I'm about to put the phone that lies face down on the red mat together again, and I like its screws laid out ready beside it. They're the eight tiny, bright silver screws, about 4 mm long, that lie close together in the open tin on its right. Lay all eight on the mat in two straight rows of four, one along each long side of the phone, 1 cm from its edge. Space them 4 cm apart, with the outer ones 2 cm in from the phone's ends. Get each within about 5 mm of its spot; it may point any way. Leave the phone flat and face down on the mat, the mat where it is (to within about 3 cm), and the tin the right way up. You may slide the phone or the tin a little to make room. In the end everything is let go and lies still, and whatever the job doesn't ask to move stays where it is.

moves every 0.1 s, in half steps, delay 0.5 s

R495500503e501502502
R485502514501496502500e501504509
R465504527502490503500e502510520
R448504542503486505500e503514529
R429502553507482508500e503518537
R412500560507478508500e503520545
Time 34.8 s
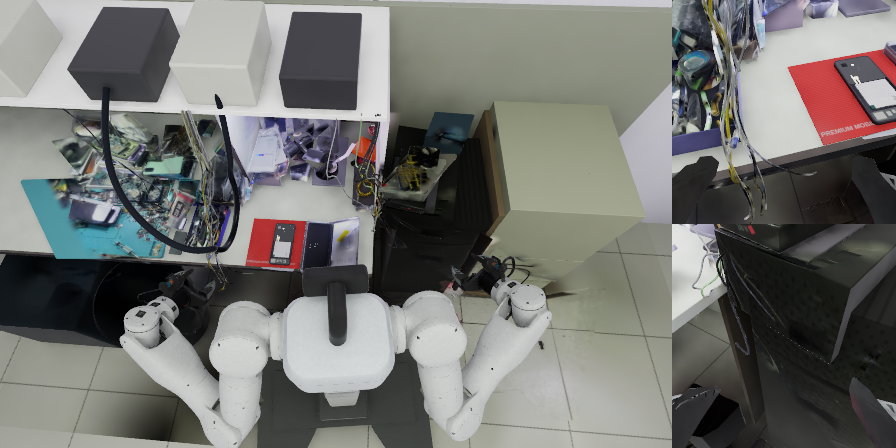C562 R592776365463558573590502544082e566758260 L393774355526558577594502467083e432758254

R398496567506474506500e506522554
R382490571508470507500e507522563
R369484569509466504500e505522569
R359480564510462501500e505518576
R349472555512460500500e505516580
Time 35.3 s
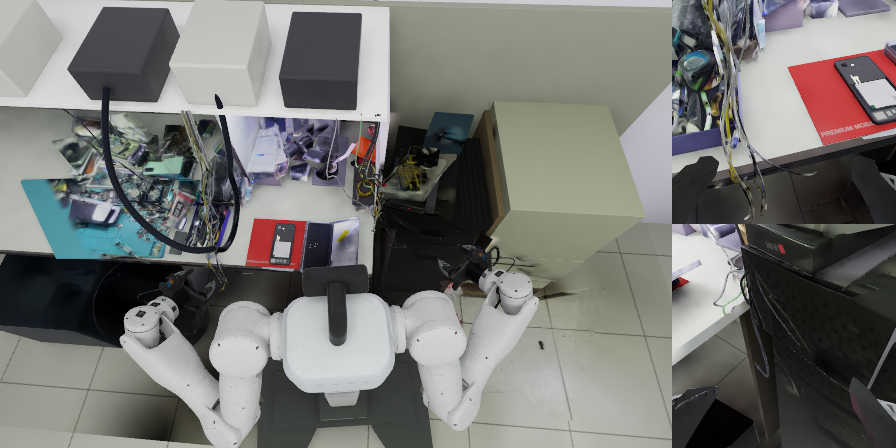C562 R577777376451553569583504556082e567762268 L393774355526558577594502467083e432758254

R344470547511458496500e504510583
R343468536511456491500e506506589
R344468522512456488500e506500589
R348472510514456485500e505494588
R357480497516456479500e505488588
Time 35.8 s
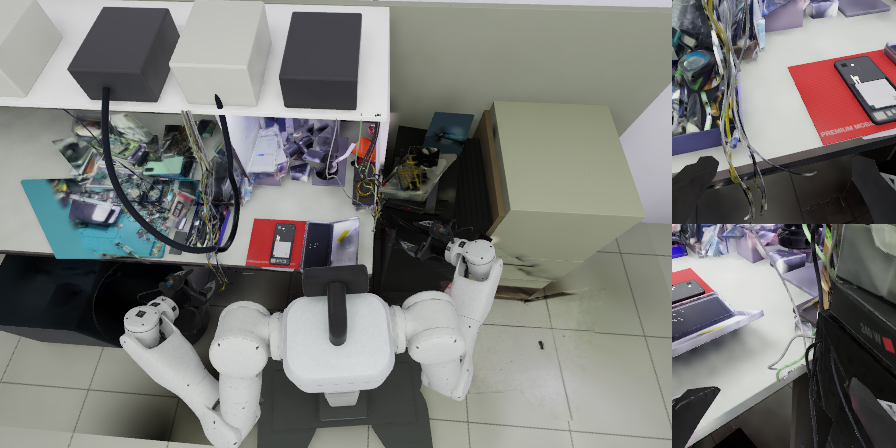C562 R543773392431547554562501578082e568766285 L393774355526558577594502467083e432758254

R367486487516458477500e504484586
R381496479515460475500e504478583
R399506473515462470500e505472580
R416516470518466467500e505470576
R432522470519468468500e505466569
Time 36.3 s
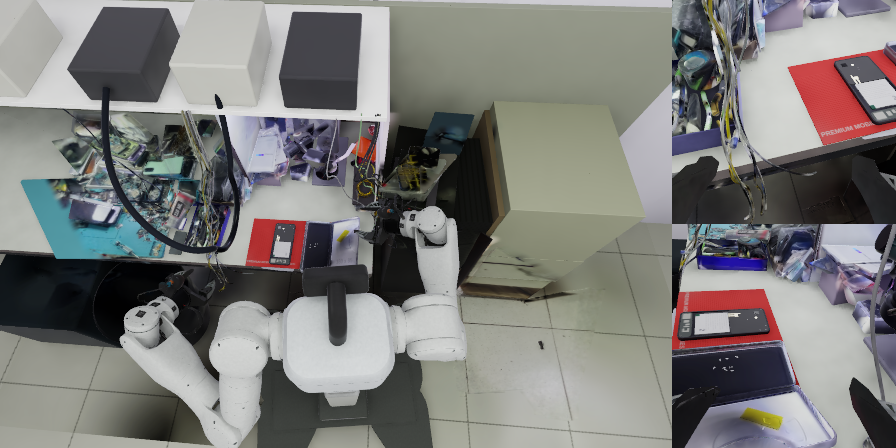C562 R504767397420552530527485595082e569766306 L393774355526558577594502467083e432758254

R447530473517470469500e507464563
R464536477518474467500e505462560
R477538481518476467500e506462554
R488538484515478470500e507464547
R499538491513482471500e504466539
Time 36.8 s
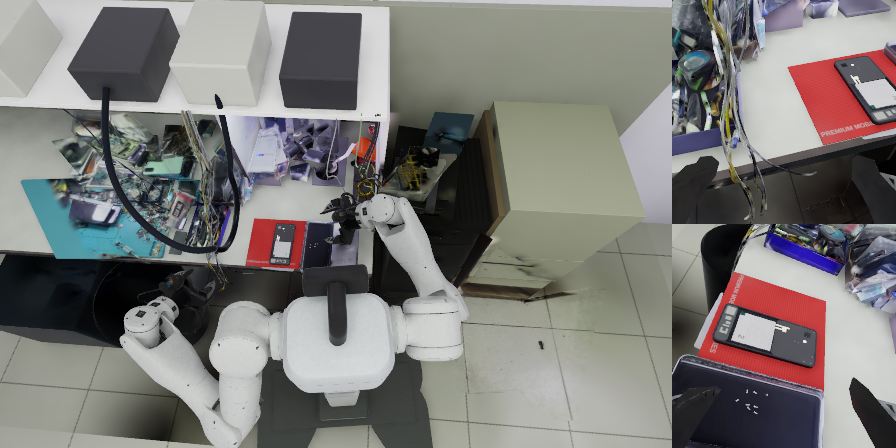C562 R479769390429569514489469594082e570759326 L393774355526558577594502467083e432758254

R507536496513486474500e505470532
R510530497511490480500e506474526
R512526500509492483500e505478520
R508518502506494487500e502484515
R506510503504496491500e502490511
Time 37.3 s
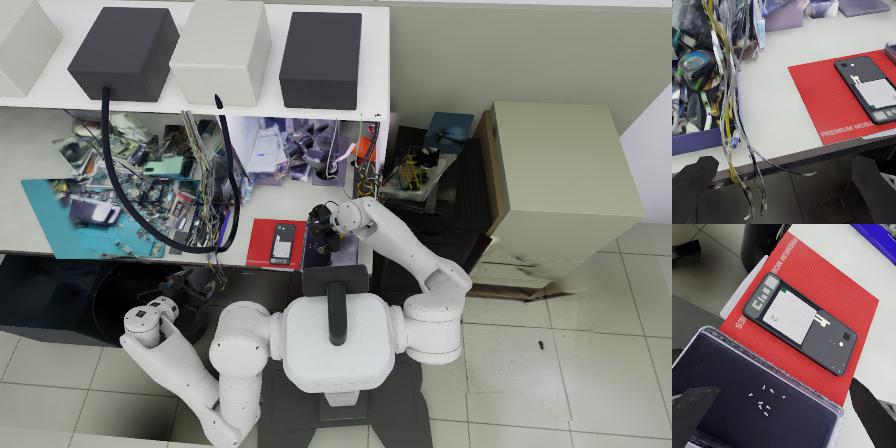C562 R474778385448584512461463584082e572751338 L393774355526558577594502467083e432758254

R503504501e500494504
hold
hold
hold
hold
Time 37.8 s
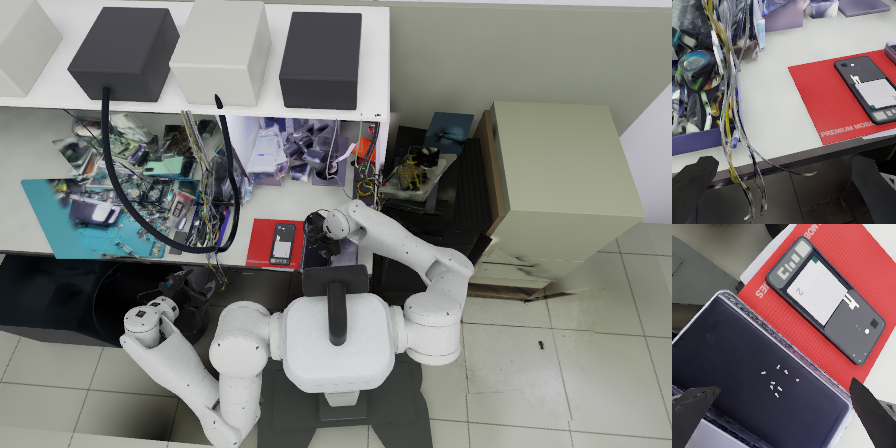C562 R476784385459590515450464579082e572746343 L393774355526558577594502467083e432758254

R499512505499498494460
R495522512496494486460
R493524516497492483460e476462542
R494518513497492488462e486458540
R498518517498492485474
R495522515497492483490
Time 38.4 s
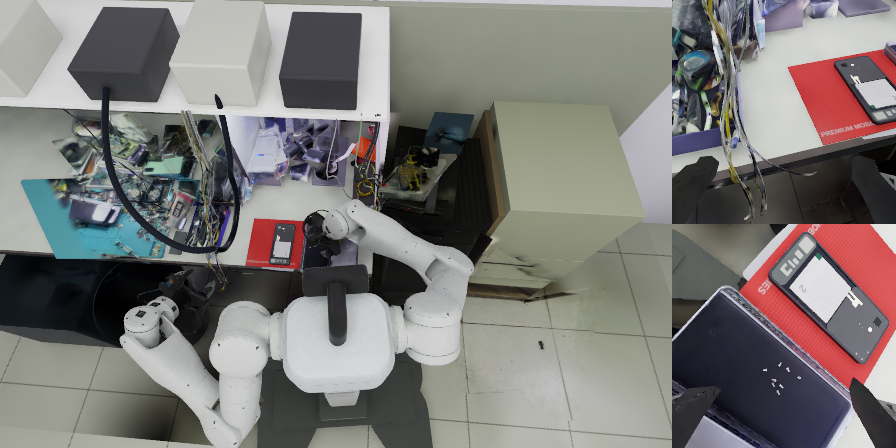C562 R476785385461591515449465578068e571744345 L393774355526558577594502467083e432758254

R494522513495494484500
R495520512496494486500e477458532
R496516514497494488500e481452534
R501514518502494487500
R498514513498494489500
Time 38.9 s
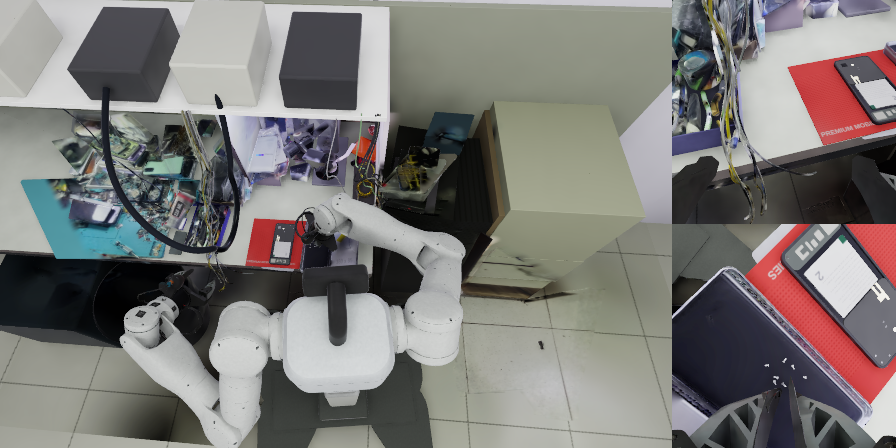C562 R474791388473596509439476575010e565738353 L393774355526558577594502467083e432758254

R498514508497496490500e476468519
R498512508498496492500e480462521
R501510513501496490500
R500508507500498493500
R498508504499498494500
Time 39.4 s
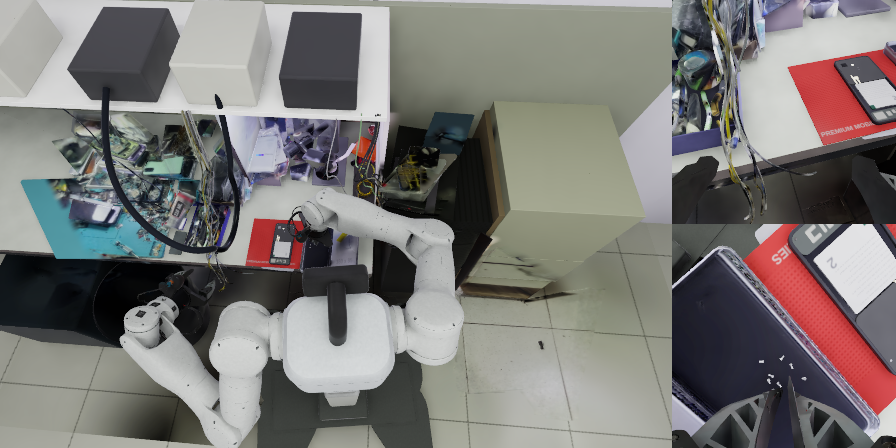C562 R473795391483599505432485572010e558730359 L393774355526558577594502467083e432758254

R499508505499496494500e485470514
R499508505e486464515
R504506511501498495500
R501506506499498494500
R498506504497496495500
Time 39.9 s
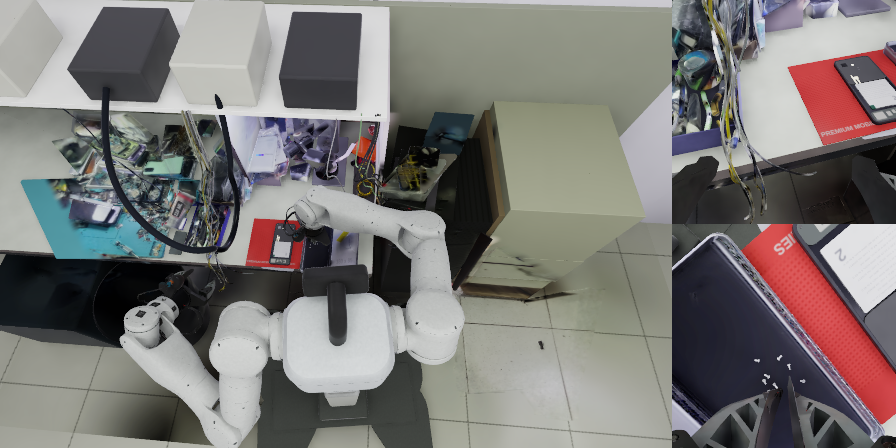C562 R472798392490599503430491571010e553725362 L393774355526558577594502467083e432758254

R498506504e483478507
R498506504500498496500e483474507
R502506511503498494500
R499506505500498496500
R499506503497498495500
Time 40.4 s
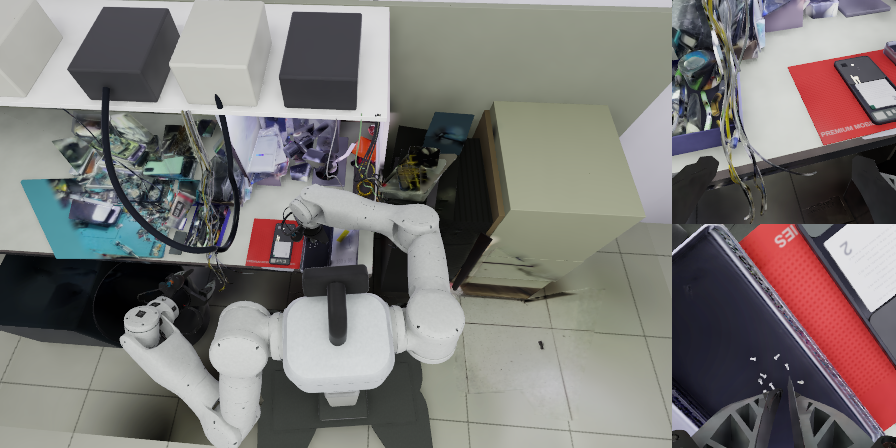C562 R472800393494600501427495569010e548721364 L393774355526558577594502467083e432758254

R498506504497498495500e480480505
R498506504e482476506
R503502510
hold
hold
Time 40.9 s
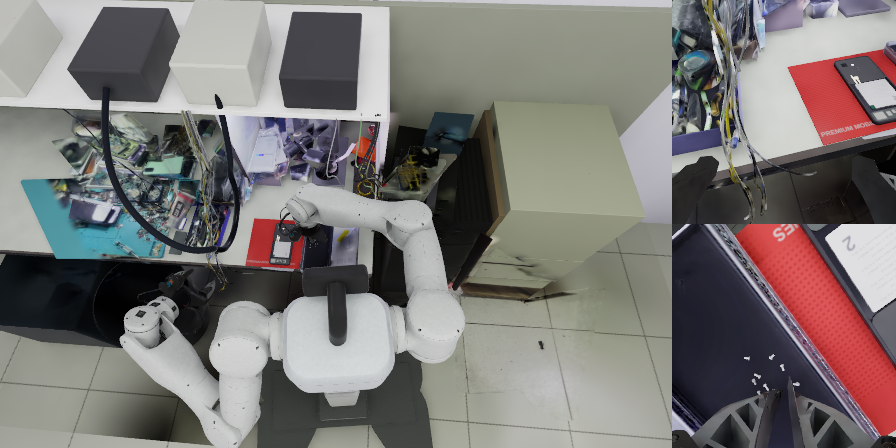C562 R471801394498600500426499567010e544717365 L393774355526558577594502467083e432758254

hold
R499504498
R498508497
R499510494
R500510496
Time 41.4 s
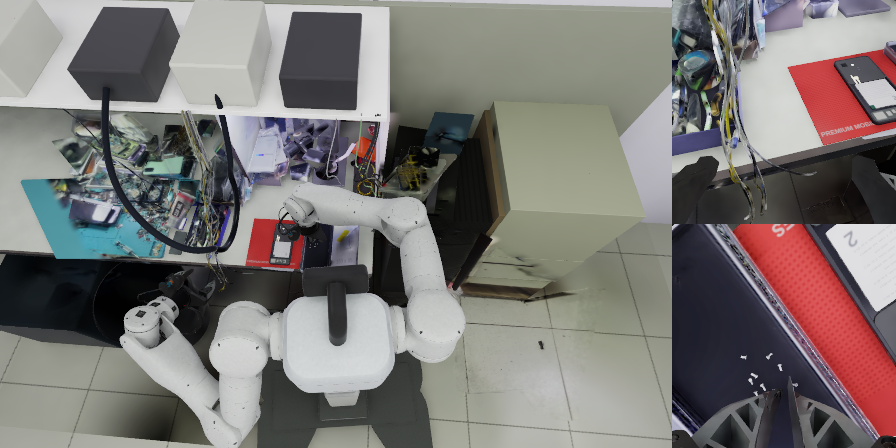C562 R471802395500600500426500567010e542715365 L393774355526558577594502467083e432758254

R500510496e494488501
R500510496e492486502
R503506501
R500508500
R499506498
R501508497
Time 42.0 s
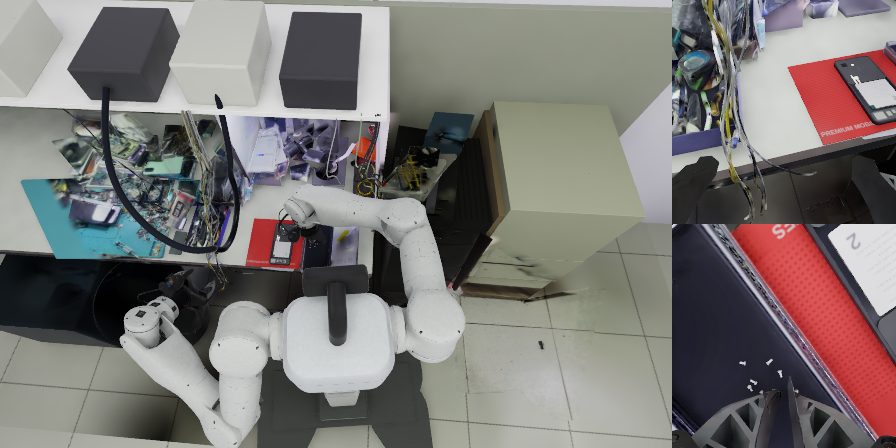C562 R470804393499600499426500567010e541715365 L393774355526558577594502467083e432758254

R499508498
R499510498
R499510498
R502510499e494494501
R502508499e494490501
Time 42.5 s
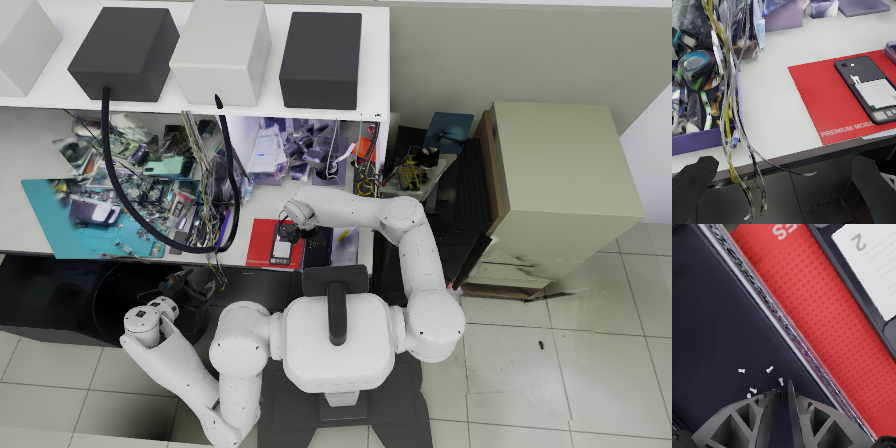C562 R471805394499600500426500567010e541714366 L393774355526558577594502467083e432758254

R502508499
R502506499
R502506499
R502508499
R502508499
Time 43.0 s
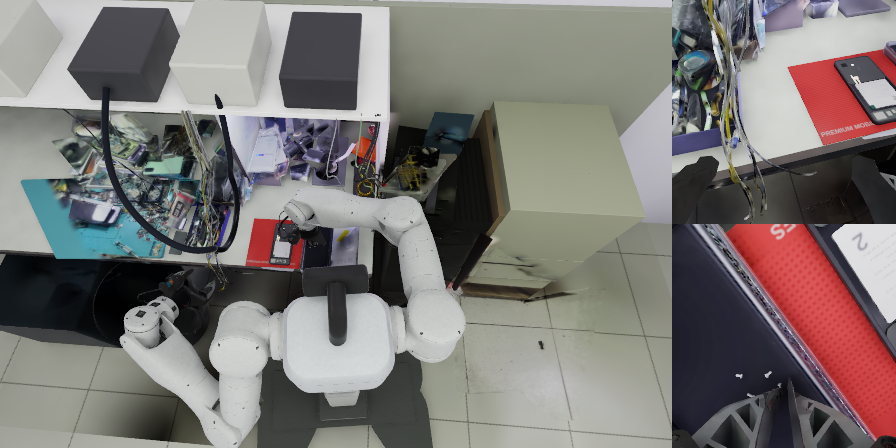C562 R470807394499600499426500567010e540714366 L393774355526558577594502467083e432758254

R502506499
R502506499
R502508499
R502508499
R502506499
R502506499
R502506499
R502508499
R502508499502498499495
R502506499502498499495
R503506498502498499495
R503506498
R502506499
R502506499
